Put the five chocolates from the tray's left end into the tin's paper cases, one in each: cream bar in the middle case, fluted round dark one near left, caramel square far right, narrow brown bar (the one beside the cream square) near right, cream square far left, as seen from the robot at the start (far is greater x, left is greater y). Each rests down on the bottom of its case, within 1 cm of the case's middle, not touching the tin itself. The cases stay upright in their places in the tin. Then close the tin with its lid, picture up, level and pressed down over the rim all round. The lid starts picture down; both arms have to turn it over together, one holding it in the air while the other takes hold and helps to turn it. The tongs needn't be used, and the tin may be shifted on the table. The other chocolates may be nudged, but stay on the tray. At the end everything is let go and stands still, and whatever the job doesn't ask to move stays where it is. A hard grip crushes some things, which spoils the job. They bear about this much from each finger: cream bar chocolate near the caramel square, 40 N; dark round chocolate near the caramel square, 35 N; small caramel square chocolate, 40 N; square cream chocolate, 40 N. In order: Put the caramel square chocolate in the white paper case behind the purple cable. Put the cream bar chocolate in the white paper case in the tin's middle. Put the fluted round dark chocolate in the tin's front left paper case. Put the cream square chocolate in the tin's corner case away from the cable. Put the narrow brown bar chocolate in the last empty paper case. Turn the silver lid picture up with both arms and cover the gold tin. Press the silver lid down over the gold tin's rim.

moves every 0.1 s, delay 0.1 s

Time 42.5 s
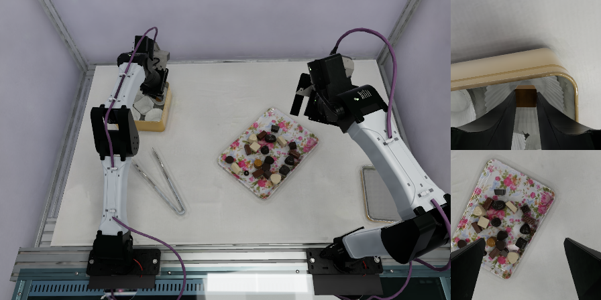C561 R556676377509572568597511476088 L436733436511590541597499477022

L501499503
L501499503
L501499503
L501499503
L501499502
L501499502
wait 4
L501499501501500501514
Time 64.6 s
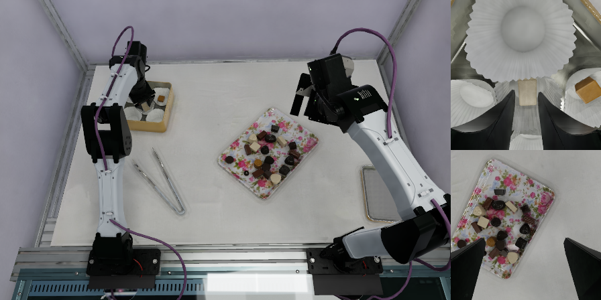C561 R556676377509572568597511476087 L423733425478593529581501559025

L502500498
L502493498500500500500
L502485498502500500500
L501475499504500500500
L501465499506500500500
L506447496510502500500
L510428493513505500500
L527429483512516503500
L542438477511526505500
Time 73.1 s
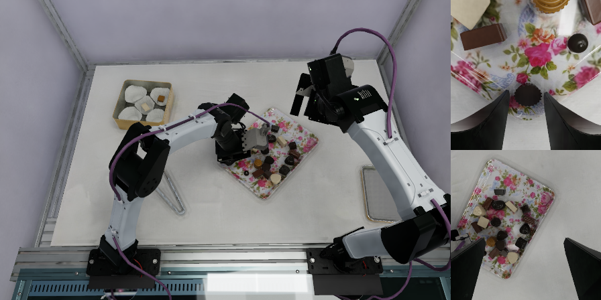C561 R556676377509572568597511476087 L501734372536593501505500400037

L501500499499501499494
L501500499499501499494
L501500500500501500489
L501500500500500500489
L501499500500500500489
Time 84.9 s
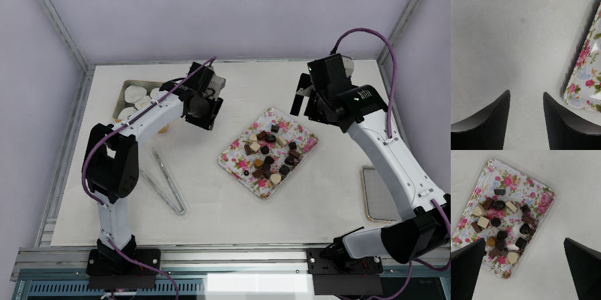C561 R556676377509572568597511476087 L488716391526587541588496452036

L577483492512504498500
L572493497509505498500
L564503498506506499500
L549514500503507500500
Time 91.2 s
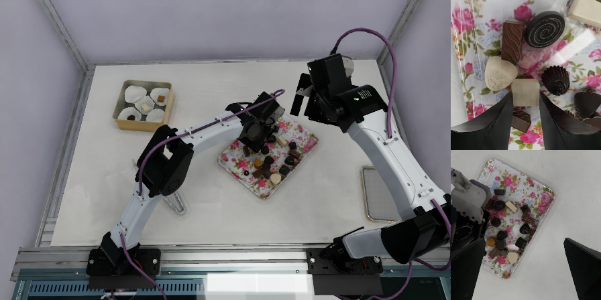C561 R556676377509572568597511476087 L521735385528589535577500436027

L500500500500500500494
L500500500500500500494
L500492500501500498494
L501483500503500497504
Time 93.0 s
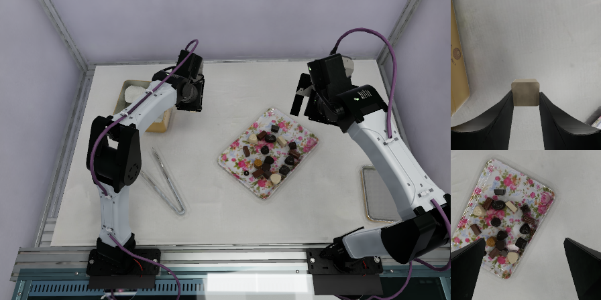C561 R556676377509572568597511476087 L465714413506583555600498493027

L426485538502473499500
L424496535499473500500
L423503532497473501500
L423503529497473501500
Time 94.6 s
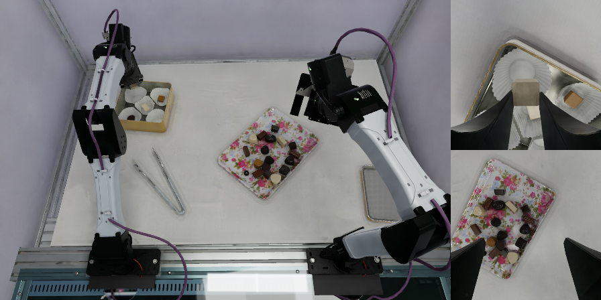C561 R556676377509572568597511476087 L415718437481585549592497540027

L499498500
L499498500
L498498500
L498498500
L499498500
L499498500
L499498500
L499498500
L499498500
L499498500
L499498500
L499498500
L499498500
L499498500
L499498500
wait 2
L497504499
L495509498499500500500
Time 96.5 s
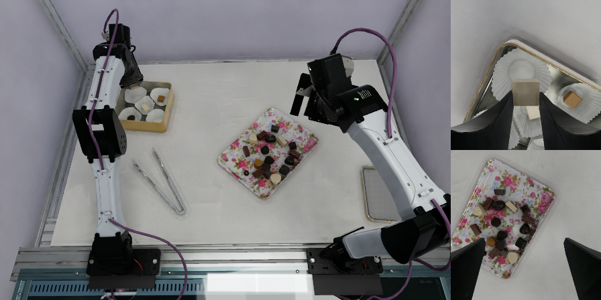C561 R556676377509572568597511476087 L416718437481585549591497540027

L495517498497500500500
L496519500497500500500
L496523502497500500500
L496528502496500500500
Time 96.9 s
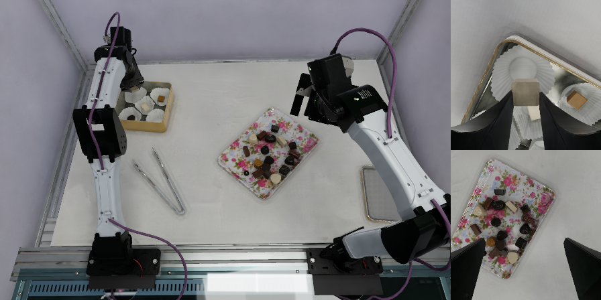C561 R556676377509572568597511476087 L416722436481586547591498540027

L496527502496500500500
L496523503
L496516504499500500500
L497512505500500500500
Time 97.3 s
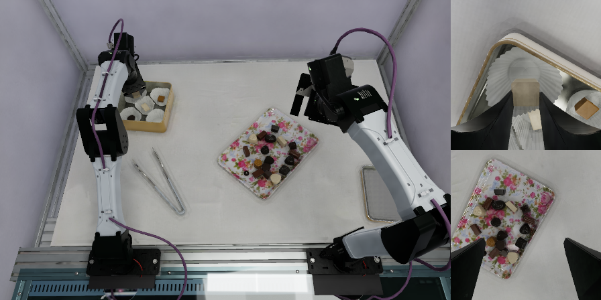C561 R556676377509572568597511476087 L416729435482589542591500541027

L496514505499500500500
L497516505
L497516504
L496513502499500500500
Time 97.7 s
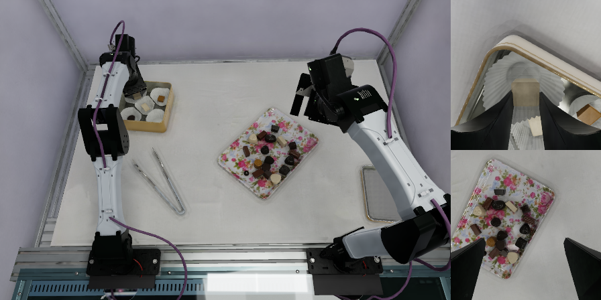C561 R556676377509572568597511476087 L416732436482589541591500541027

L497509503
L497509502
L497509502
L497508502
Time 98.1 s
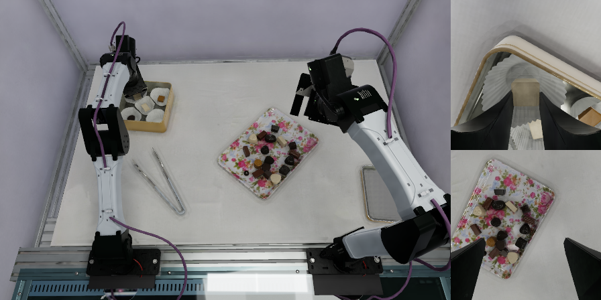C561 R556676377509572568597511476087 L416732436482589541591500541027

L497508502
L497508502
L497508502
L497508502
L497508502
L497507502
L497506502
L498502502
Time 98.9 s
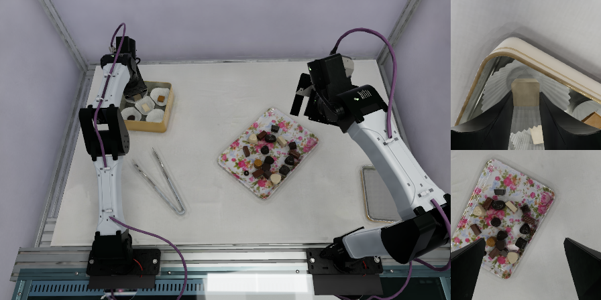C561 R556676377509572568597511476087 L415734436482590540591500541027

L499499502
L500498502
L500498502
L500498502
L500498502
L500498502
L500498502
L500498502
L500498502
L500498502
L500498502
L500498502
L500498501
hold
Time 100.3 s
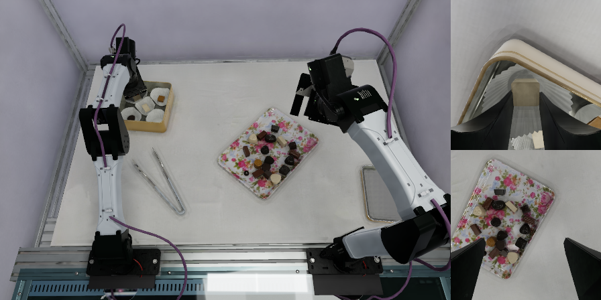C561 R556676377509572568597511476087 L415734436481589541591500541027

hold
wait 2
L500499500500501500514
L500499500500501500507
L500499500500501500505
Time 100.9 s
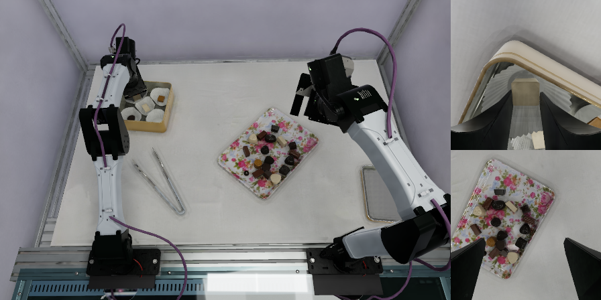C561 R556676377509572568597511476087 L414734437481589541591500541036

hold
hold
hold
hold
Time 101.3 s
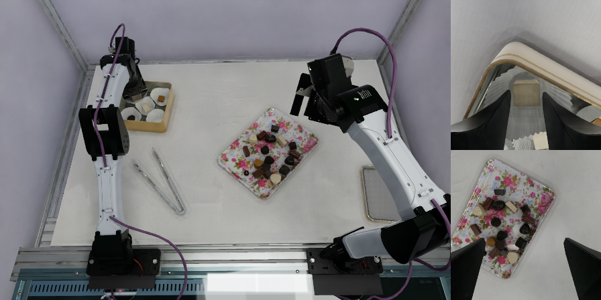C561 R556676377509572568597511476087 L414734437481589541591500541034

L501492499501500500500
L501485499
L501477499503500500500
L501469499505500500500
L503453497508500501500
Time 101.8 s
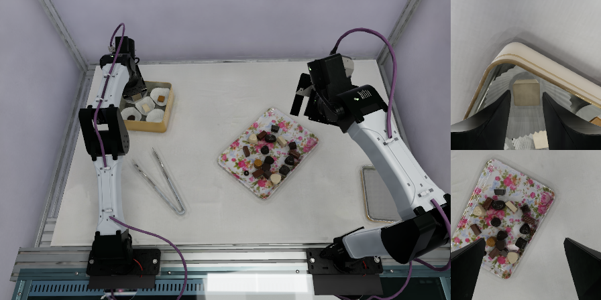C561 R556676377509572568597511476087 L414733437481589541591500541034

L505436496511500501500
L525430487511500502500
L544432479510501503500
L562451468506500503500
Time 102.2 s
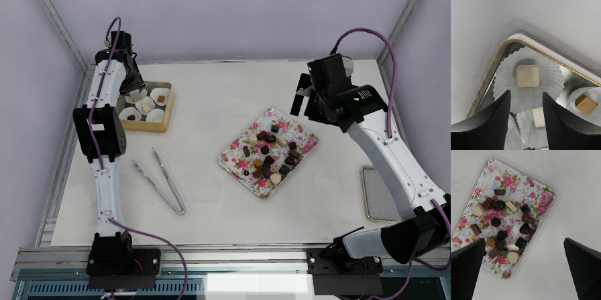C561 R556676377509572568597511476087 L420719432481586547592499539034

L574468463503500502500
L574483461501497499500
L567490460500494497500
L561490459500492496500
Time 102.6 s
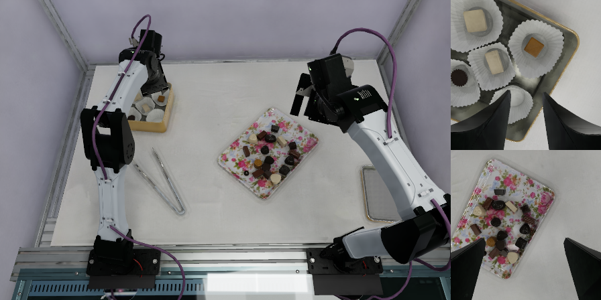C561 R556676377509572568597511476087 L443716423484587547594499533034

L560487458500492495500
L560485456500491495500
L562486453500492495500
L562488451499492496500
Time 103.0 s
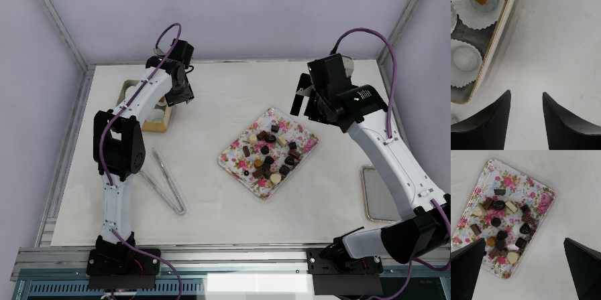C561 R556676377509572568597511476087 L465715412488588546593494535034

L560491449497492496500
L558491451497492496500
L557490452497491496500
L558489455498491496500
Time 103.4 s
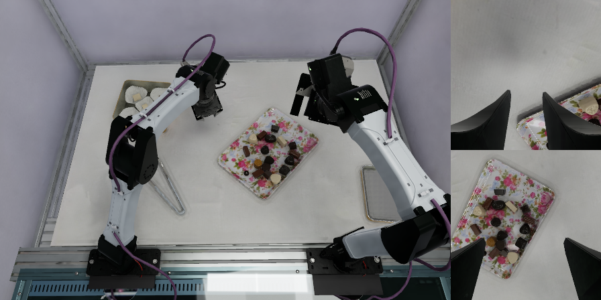C561 R556676377509572568597511476087 L487715398493591542593491536034

L560490457498492496500
L551505462496495499500
L541522464493497503500
L528535470490500506500
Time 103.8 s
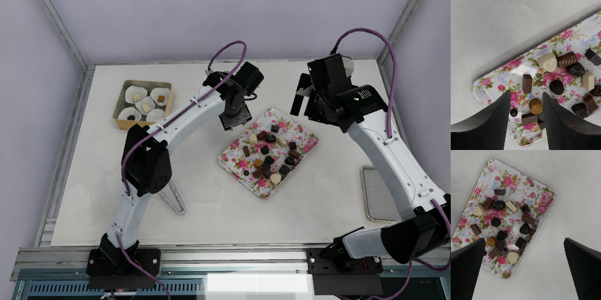C561 R556676377509572568597511476087 L510713386499591541593485535034

L523538474490503507500
L511525482493502505500
L503513487495500503500
L498502490497499502500
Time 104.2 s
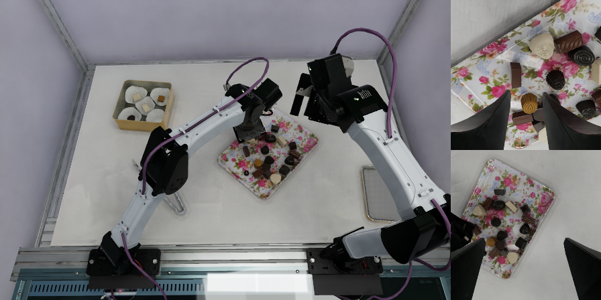C561 R556676377509572568597511476087 L515721383497593536594490533034

L497500491498499502500
L497500492498499502500
L497500492498499502500
L497499492498499502500
L497499492498499502500
L497499492498499502500
L497499492498499502500
L497500492498499502500
L497499492
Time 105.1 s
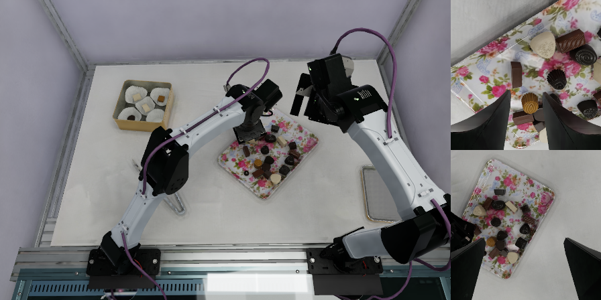C561 R556676377509572568597511476087 L514722382496594535594491533034

L499499494
L499499495
L499499496
L499498496
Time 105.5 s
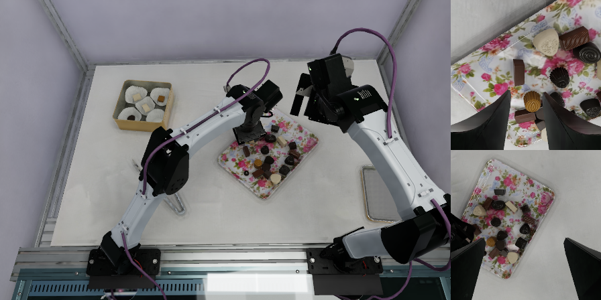C561 R556676377509572568597511476087 L514722382496594534594492533034

L499499497
L499499497
L499499497
L499499496
L499499497
L499498496
L499499497
L499499497
L499498497
L498505496499503502494
L497511495498507503494
L497519495497507504495
L497526495496506505500
L498526496496504505500
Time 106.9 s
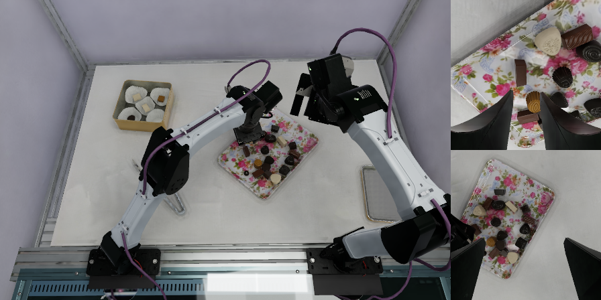C561 R556676377509572568597511476087 L514723381496594533595494530028

L498528497496502505500
L498527497496502504500
L499522498497502503500
L500515498498502502500
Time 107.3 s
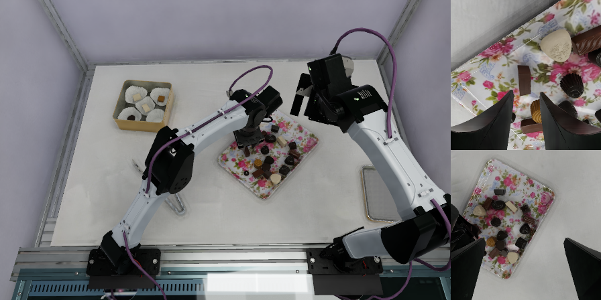C561 R556676377509572568597511476087 L513729381493595530596498529028

L499515498498502502500
L499517498498501503500
L499519498498501503500
L499520498498501503500
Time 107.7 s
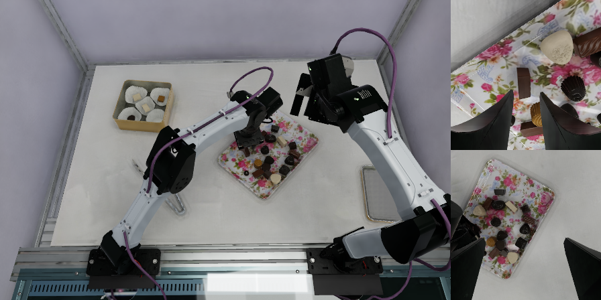C561 R556676377509572568597511476087 L513731381492595529596499529028

L499516499498501503500
L500511499
L500509499
L500506499
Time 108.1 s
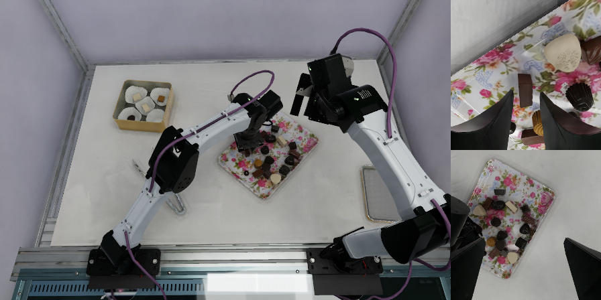C561 R556676377509572568597511476087 L513734381491596528596501529028

L500504499
L500504499
L500504499
L500504499
L500503499
L500504499
L500504499
L500504499
L500504499
L500504499
L500504499
L500504499
L500504499
L499503499
hold
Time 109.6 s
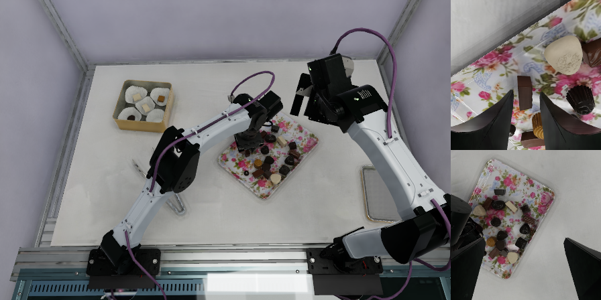C561 R556676377509572568597511476087 L513735381491596528596501529028

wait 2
L500501499500501501494
L500501499500501501494
L500501499500501500489
L499501500500501500489
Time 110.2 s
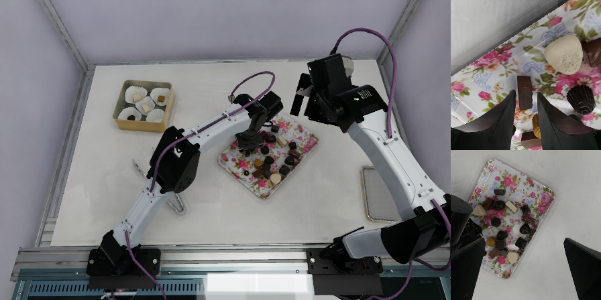C561 R556676377509572568597511476087 L513735380491596528596501528018

L499501500500500500489
L499501500500500500492
L499501500500500500495
L499501500500500500495
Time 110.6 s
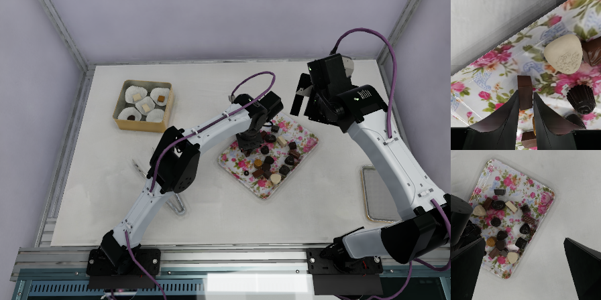C561 R556676377509572568597511476087 L513735380491596528596501528015

L499492500502500499504
L500483500503500498500
L493465503506501496500
L487446506509503494500
L466435515512507497500
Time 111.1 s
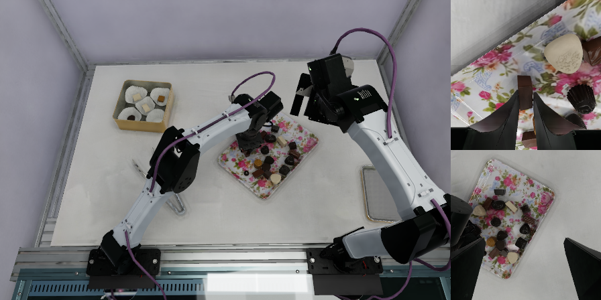C561 R556676377509572568597511476087 L512733379491596528596501526015

L450429525516512499500
L431442536515517500500
L419459540513521501500
L418475541509526499500
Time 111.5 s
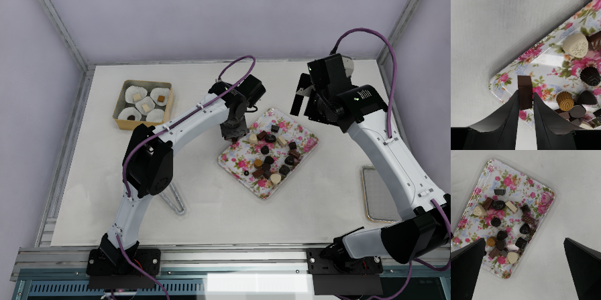C561 R556676377509572568597511476087 L495716386496592538599498514015

L424482539507530497500
L431483537506534494500
L435481535506536493500
L436480533506538492500
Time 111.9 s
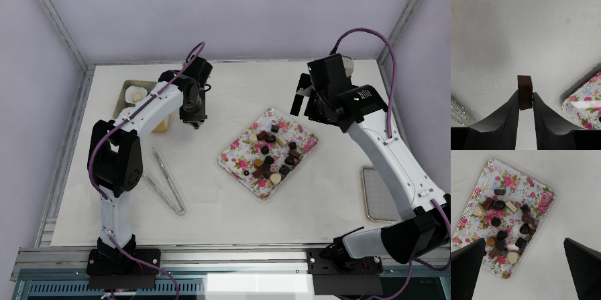C561 R556676377509572568597511476087 L468714398506592538600496492015

L436479531506538492500
L443485529505532493500
L450494527503525495500
L462516518497514498500
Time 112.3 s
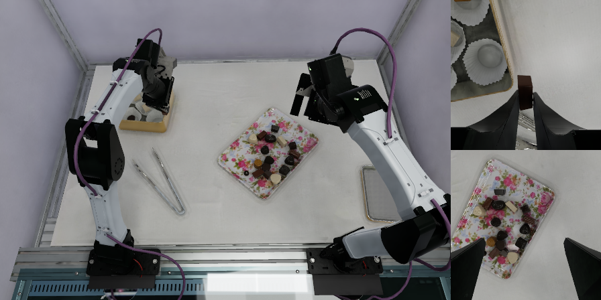C561 R556676377509572568597511476087 L442710410520590539594493467015

L469532509492505500500
L484526502493501499500
L494511500497501498500
L500497501
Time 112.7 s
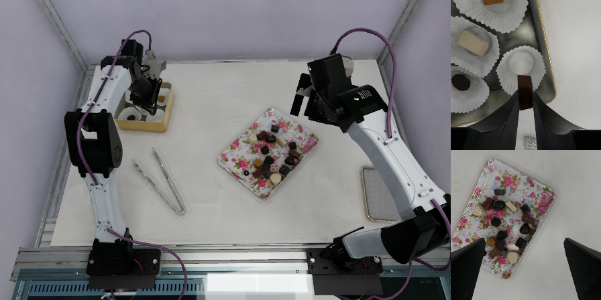C561 R556676377509572568597511476087 L437719410520593530594492466015

L500492503502501497500
L500491503502500497500
L500492503502500497500
L500493502502500497500
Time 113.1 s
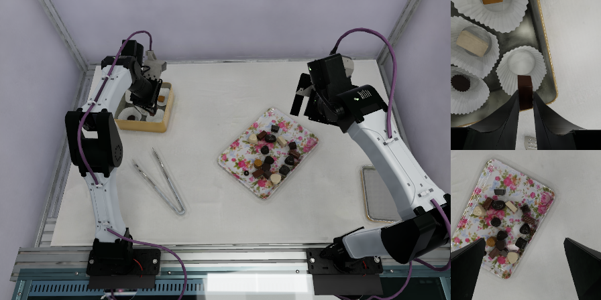C561 R556676377509572568597511476087 L437719411520593531593492465014

L500495501501500497500
L500495501501500497500
L500495501501500497500
L500495501501500497500
L500495501502500497500
L500495501502500497500
L500495501
